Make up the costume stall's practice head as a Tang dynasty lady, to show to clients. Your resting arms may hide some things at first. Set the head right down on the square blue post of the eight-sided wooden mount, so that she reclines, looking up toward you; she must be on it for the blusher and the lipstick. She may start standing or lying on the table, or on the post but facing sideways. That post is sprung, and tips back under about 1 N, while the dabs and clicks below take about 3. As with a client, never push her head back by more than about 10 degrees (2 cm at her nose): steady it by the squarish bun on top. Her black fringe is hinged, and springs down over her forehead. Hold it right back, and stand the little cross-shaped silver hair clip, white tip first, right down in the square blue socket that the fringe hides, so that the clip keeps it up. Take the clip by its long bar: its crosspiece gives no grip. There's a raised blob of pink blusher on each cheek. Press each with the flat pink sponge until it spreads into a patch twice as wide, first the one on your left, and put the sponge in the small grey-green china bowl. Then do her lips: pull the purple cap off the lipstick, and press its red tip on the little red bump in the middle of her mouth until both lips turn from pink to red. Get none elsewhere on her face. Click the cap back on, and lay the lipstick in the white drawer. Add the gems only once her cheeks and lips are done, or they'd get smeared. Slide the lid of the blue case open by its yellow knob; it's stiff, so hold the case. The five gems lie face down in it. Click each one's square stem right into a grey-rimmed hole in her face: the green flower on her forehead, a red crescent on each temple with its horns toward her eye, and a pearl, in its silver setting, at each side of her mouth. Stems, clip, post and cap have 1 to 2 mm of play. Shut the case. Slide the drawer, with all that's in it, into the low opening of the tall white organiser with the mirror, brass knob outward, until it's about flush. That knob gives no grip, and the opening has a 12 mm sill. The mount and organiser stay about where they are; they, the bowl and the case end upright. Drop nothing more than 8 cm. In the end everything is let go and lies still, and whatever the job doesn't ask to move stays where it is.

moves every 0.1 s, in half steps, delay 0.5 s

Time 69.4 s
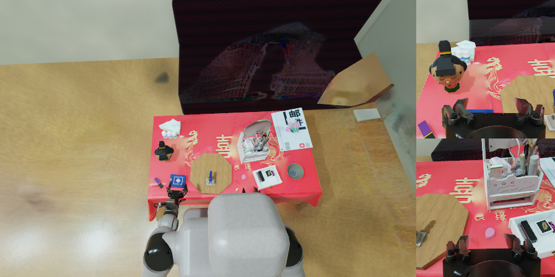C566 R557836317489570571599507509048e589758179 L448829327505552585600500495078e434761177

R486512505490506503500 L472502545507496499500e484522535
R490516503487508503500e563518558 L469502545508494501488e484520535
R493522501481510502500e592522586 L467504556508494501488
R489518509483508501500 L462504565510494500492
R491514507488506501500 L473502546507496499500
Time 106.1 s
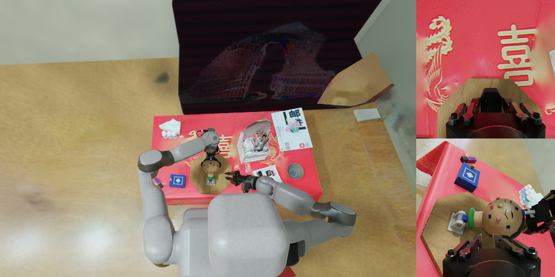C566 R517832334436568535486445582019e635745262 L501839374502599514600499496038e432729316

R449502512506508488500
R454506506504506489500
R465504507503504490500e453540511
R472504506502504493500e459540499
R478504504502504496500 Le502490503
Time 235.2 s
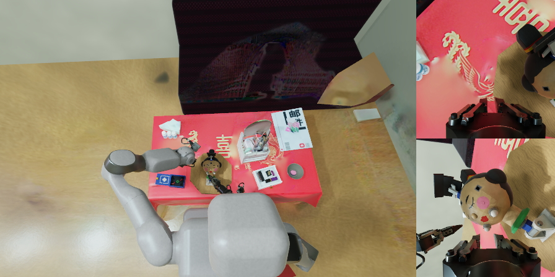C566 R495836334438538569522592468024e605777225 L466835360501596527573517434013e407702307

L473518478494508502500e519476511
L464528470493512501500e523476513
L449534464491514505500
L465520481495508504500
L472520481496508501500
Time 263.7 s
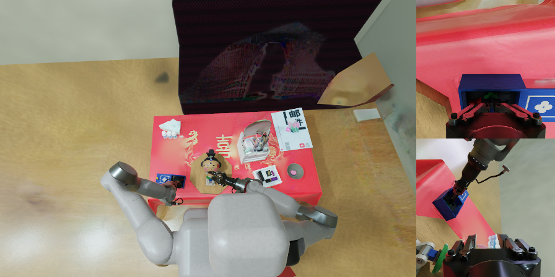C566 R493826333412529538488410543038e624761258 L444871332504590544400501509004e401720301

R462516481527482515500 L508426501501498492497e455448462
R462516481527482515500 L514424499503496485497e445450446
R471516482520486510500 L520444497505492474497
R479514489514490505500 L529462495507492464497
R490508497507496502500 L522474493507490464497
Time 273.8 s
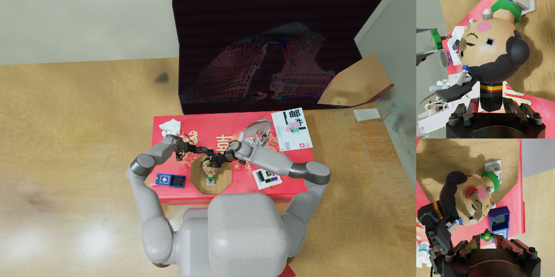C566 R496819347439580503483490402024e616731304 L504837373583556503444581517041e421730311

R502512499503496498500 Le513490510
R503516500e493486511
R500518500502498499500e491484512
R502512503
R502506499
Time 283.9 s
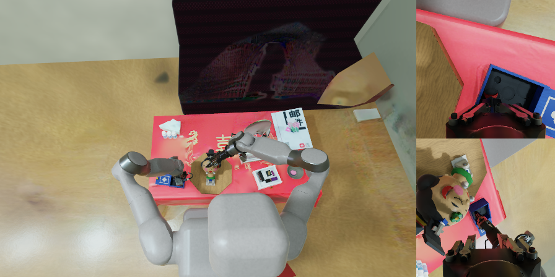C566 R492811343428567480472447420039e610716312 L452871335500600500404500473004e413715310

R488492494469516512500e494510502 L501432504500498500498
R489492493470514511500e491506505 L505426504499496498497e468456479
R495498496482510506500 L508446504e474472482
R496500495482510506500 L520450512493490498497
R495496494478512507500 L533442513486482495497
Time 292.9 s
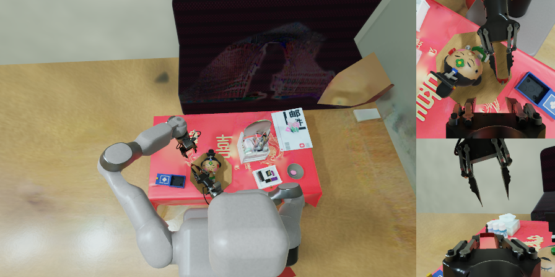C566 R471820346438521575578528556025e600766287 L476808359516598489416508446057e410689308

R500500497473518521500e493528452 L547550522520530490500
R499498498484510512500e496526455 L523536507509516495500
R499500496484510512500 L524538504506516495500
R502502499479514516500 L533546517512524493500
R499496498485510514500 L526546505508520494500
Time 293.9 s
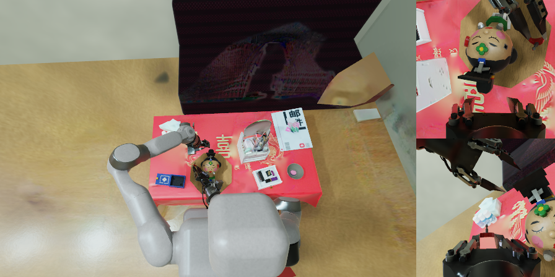C566 R474822347451536579572567515025e598776272 L496821372532594511406533497058e415700312

R499496498485512514500e483518462 L512538496
R499498498485512514500e480520455 L502526496
R503504498475516520500 L500520503
R503500500473518521500 L503518498
R504498502473518521500 L500512497
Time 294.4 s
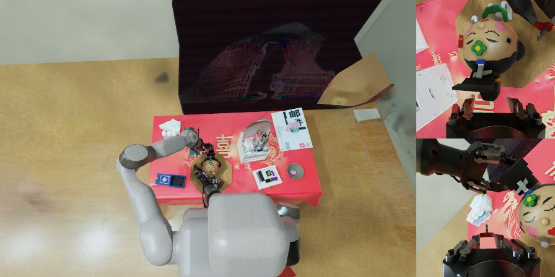C566 R476824347455544577563578492025e595780264 L502834374536592512407536509058e419708315

R503500500473518521500e471518456 L497508500500500500480
R505498504474520522500e468518452 L497506500500500500480
R505504496472520522500 L497504500500500500487
R507502499473518521500
R504498502474518522500 L497502500
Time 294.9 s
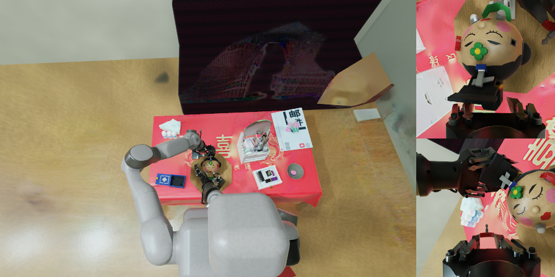C566 R477825347458554573545582465025e590784256 L504838373536592512407536509056e422712316

R506502501473520521500e468512472 L497502500
R506502501473520521500e464512473 L497502500500500500506
R506502501473520521500 L497502500e508490504
R508502504473518521500 L497502500e508490504
R505500504473518521500
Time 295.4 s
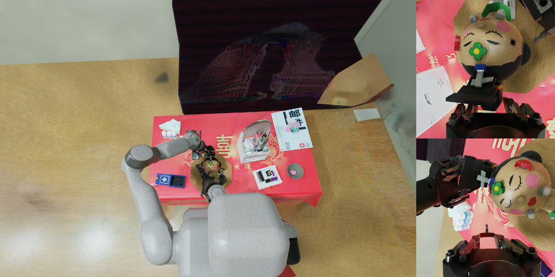C566 R478826347459562566524578442025e584787249 L504838373537592512407536509043e422712316

R510502503475520520500
R507504499475518520500
R510508500484510512500
R512508506495504504500
R510510503498502501500
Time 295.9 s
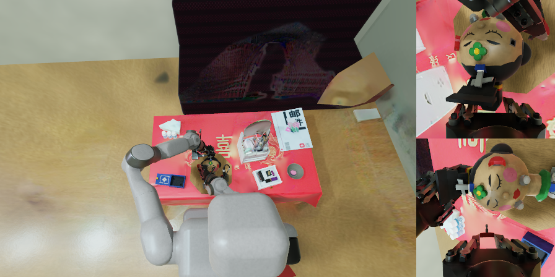C566 R480827348457570557499562422025e578789245 L504838373537592512407536509043e423711316

R511510501
R510510500497500502500
R504506499e511498507
Re509498508
hold
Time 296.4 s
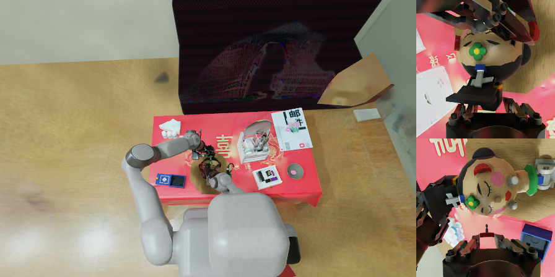C566 R482828348455572553486552416025e575789243 L504838373537592512407536509043e423711316

hold
hold
hold
hold
R503502500
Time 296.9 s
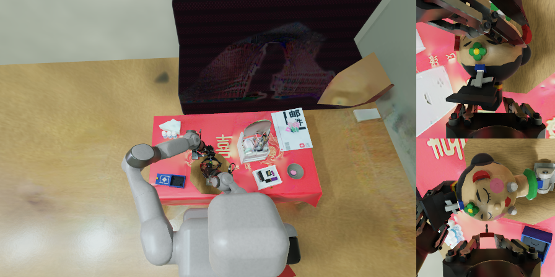C566 R484829349454572552486551415025e576789243 L504838373537592512407536509043e423711316

R507504502
R507506502
R508506504
R508506501
R508506501
R508506501
R507506502e512498506
R506506501e512498506
hold
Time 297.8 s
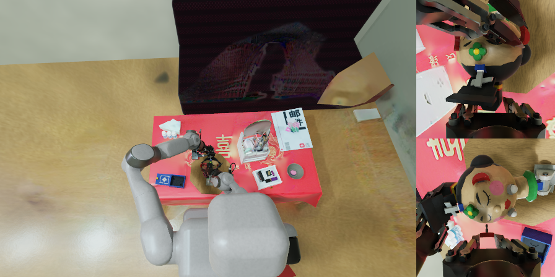C566 R485830349454572552486551415025e577789243 L503838373537592512407536509043e423711316

hold
hold
R504502502
R508506501
R512508503
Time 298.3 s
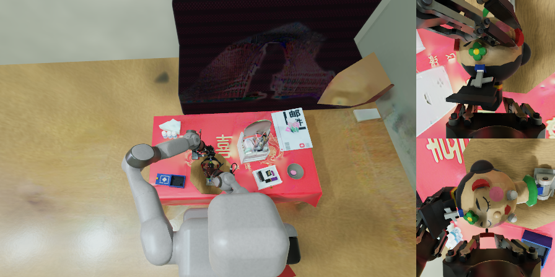C566 R486831349454572552486551415025e579789243 L503838373537592512407536509043e423711316

R512508503
R512508503
R507504502
hold
hold
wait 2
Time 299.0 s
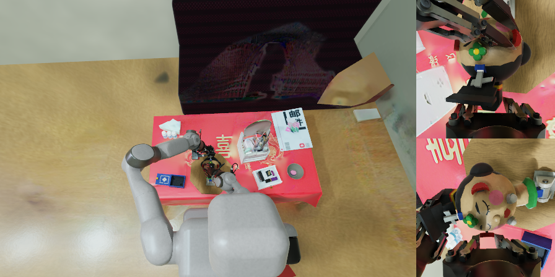C566 R488833349454572551486551415025e580788243 L503838373537592512407536509043e423711316

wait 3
R503502500502500499514 L500500500500500500515
R503502500502500499509 L500500500500500500515
R499500498500500500505 L502500503500500500511
L504498502
L504498502
L504498502
L504498502
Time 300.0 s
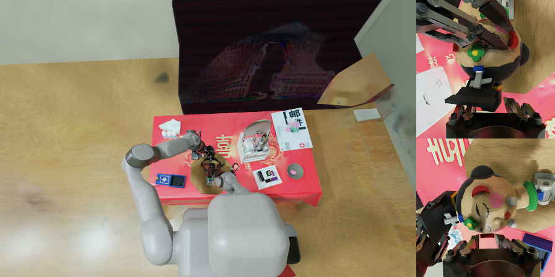C566 R488833350455572552486552416034e580788243 L503839373536592512407535509055e423711316

R485476487502496499500 L492468503
R472454474503494498500 L481438505
R471462479509486495510 L457436510504502502471
R479484489515480493510 L443454509507506502471
R485498494515480491507 L434468500505508504480
R488498494509488495500 L457480500501504502495
R490498497508488497512 L460484501501504502500
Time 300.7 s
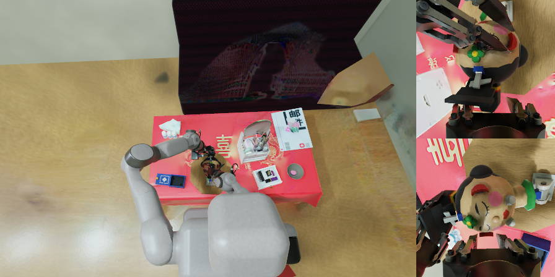C566 R486829347455573551488552416034e581788243 L501834372536593511407535509057e421708315

R489500496509482493512 L443486499505508504500
R488500494513480490508 L424486501506506505500
R491502495511486494500 L453488498e486472488
R491502495509486495511 L457492493501500502500e489474489
R489502493511482491511 L441496490502502503500
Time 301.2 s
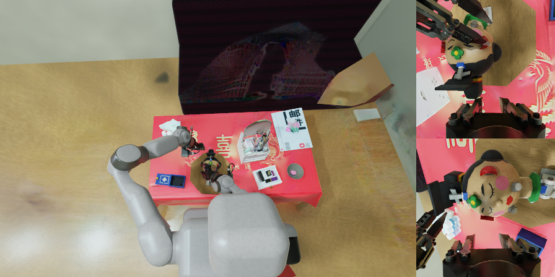C566 R483827345451570552502561421046e584787246 L488827372534593512407532515029e412700311

R488500494514480492508 L426500486504500505500
R489500496509488495500 L451498490
R493504498508488494511e519492521 L459500486501496502500
R489502496511482491511e521488527 L448504482501494502500
R491502495514480492507 L432510477501494502500e472486471
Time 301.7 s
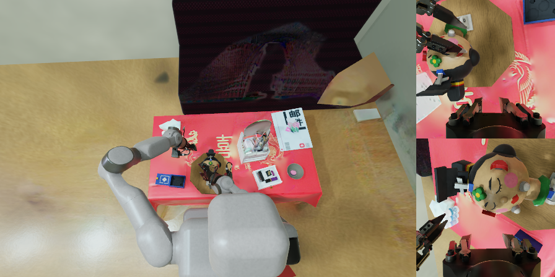C566 R480827344448568552518568429063e588786249 L472826371531594514406529519029e406696306

R491500495509486495500 L458506485e486486485
R494502495508486494514 L457508483500496503500
R489500496511482491514 L449512476501494504500
R489502493514480492510 L435518472501494504500
R492502496509488495500 L460512481500496503500
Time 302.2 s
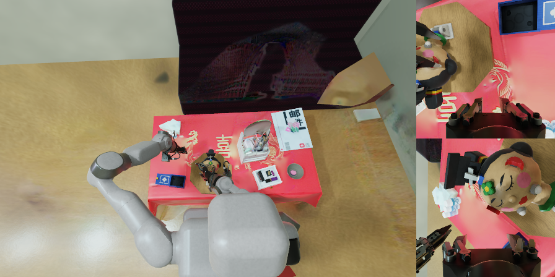C566 R478827344445566551532573439074e592784253 L458828366529595515405526516029e399694300

R494504495508488494500 L461514482499496506500
R491500495511482491500 L454520477501498507500
R491502495514480492500 L440526468499496508500
R493502498509486495500 L463518478499496506500
R492504493508486494500 L468520475501498504500
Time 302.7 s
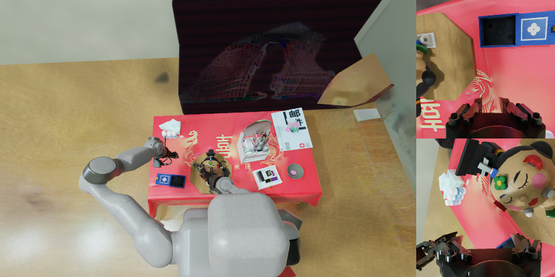C566 R476828343442565549543576451087e595782257 L445832360524596516403523513029e394693294

R491500495511482491500 L460526468502500506500
R489502493513480490500 L446536456500498510500
R495502496509488495500 L467524470501498507500
R494502495509488495500e502498503 L471522469501498504500
R492504493511482491500 L463528465505498506500
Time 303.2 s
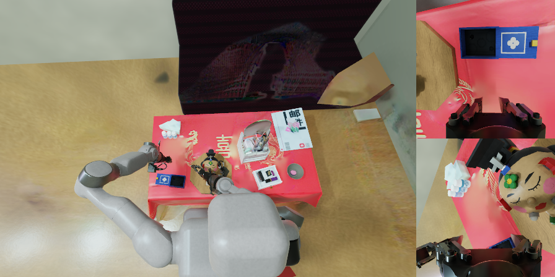C566 R474827342439564547553577465087e597780260 L434837355518597517402516511029e391694291

R489504493511480491500 L452536451503498508500
R495502496508486494500 L473524462
R494502495508486494500 L474522467504498505500
R489502493512482493500 L466528463508500507500
R491502495514480492500 L460538442505500506500
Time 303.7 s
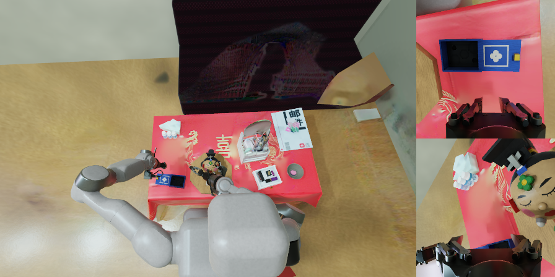C566 R471828340437563545562576481087e599779264 L422844347511597520401509510029e388696286

R489506493517474489500 L466530453504498505500
R487504493520470487500 L477522464504498505500e485516474
R487508493519470485500 L489510483e491512482
R485506491520470487500 L502504493
R487508493522470486500e498490524 L505498506
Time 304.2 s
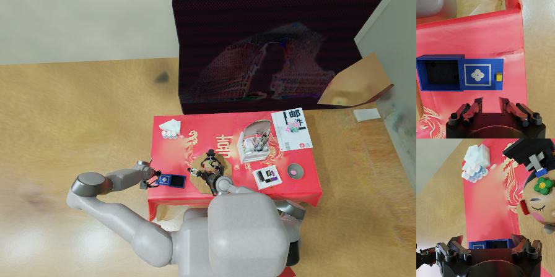C566 R469828339434563541569573498087e600776269 L413852337505597524401503510029e384699281

R487510490519470485500e496490524 L504498505
R481508489519470488500 L502498503
R481508492520470487500 L501498504
R484512489520468487500
R483512491520468487500
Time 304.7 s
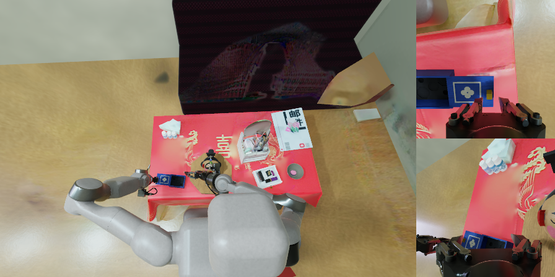C566 R466829338432564535573561531087e600773277 L410855332502597525400500509029e382701277

R485518491521470484500
R481516489520470487500e486468554
R481520489520470487500e484464558
R485524494522470486500
R483528491519470485500
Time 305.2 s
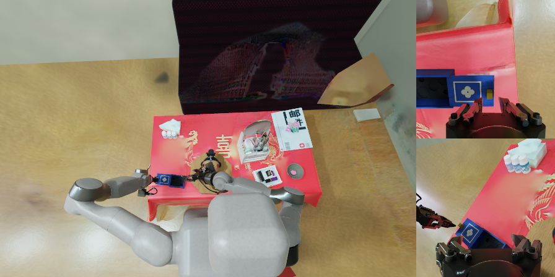C566 R461831336430566528566544561087e599768285 L410855332502597525400500509029e382701277

R484536489519470485500
R484544492520470487500
R485554491521470484500e460472546
R487562493519470485500e455474543
R489560496519472488500
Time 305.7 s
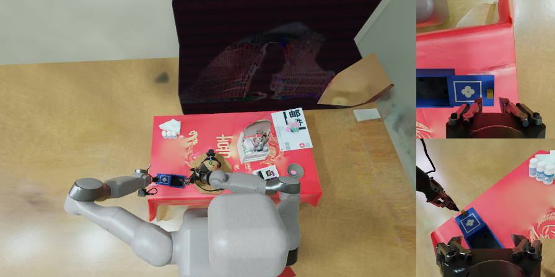C566 R456836333432569522550523583087e594762297 L410855332503597525400500509029e382701277

R499552498513484490500
R498542497508486491500
R495534496509486493500
R496530501508488494500
R498528497506490495500
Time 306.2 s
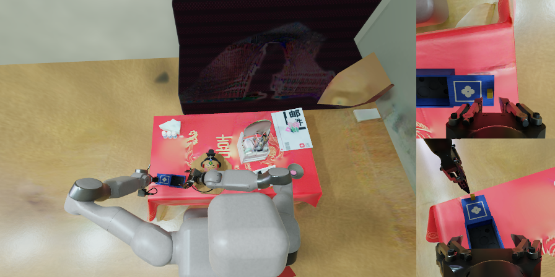C566 R452848331434573517527502596087e585757305 L410855332503597525400500509029e382701277

R498522501506492495500
R499518498503494498500
R497514500503496498500
R502516499505494496500
R499516496505494496500
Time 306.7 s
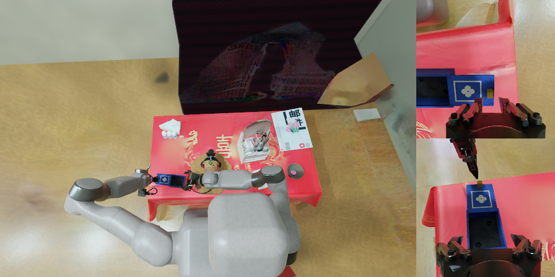C566 R450856331437576516516493598087e579757308 L410855332503597525400500509029e382701277

R499516498503494498500
R499510498
R503504500e501506494
Re502506493
R503502498
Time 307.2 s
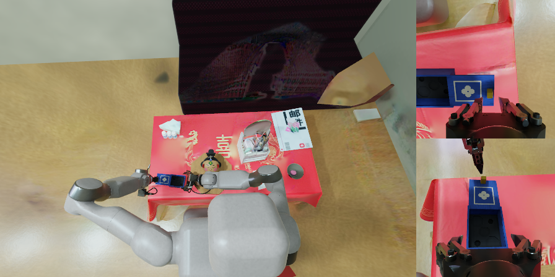C566 R450860331438577516511489599087e576757308 L410855332503597525400500509029e382701277

R503504498
R503502498
hold
hold
R503514500 L501516504
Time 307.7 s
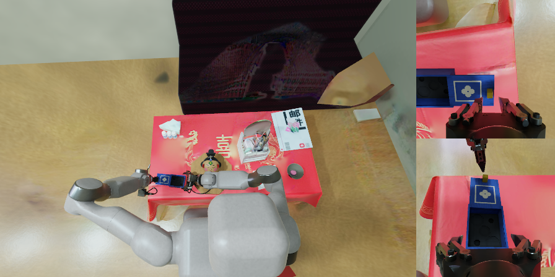C566 R449861331437577515509488599087e575758308 L410855332503597525400500509029e382702278

R502526503 L502530509
R502524509 L502538503
R503516513 L500538503
R503514510 L501530502
R501514504e497516487 L500522500
R502516499e501518484 L500516497
R502514499 L500512497
R502514499493502501500 L500508497
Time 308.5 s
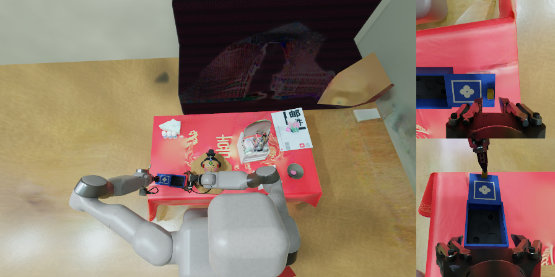C566 R450865332438577515510489599087e574759307 L410861335503597526400500509029e384705282

R498512494486500501500 L500506497
R499512496486500501500 L502504496
R498510501488502501500 L502504496
R498506501493502501500 L502502496
R499504498496500501500e500510490 L502502496
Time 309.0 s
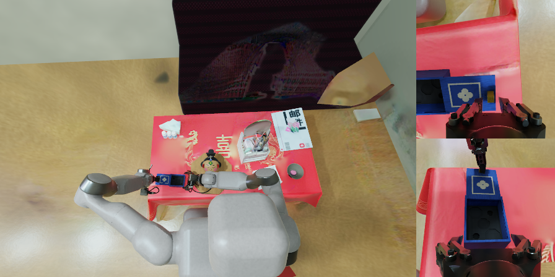C566 R450868332438577513509490599087e573761305 L410864335503597526400500509029e386708284

R499502496e501512489 L502502496
R502504499 L502502496
R504504502499500498485 L502502496499500498479
R503502500499500498485 L502502496499500498479
R501502502499500498489 L500502497500500500487
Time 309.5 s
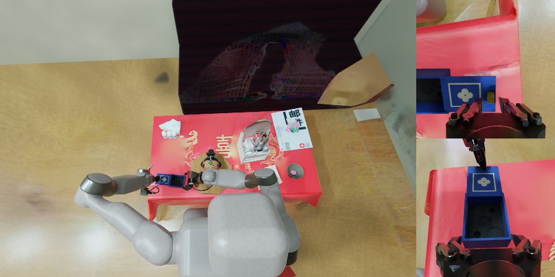C566 R449870331437577506509499600087e571762305 L410864335503597526400500509029e386708284

R500500500500500500491
R500500500500500500491
R500500500500500500491
L524502494500500500504
L549502492
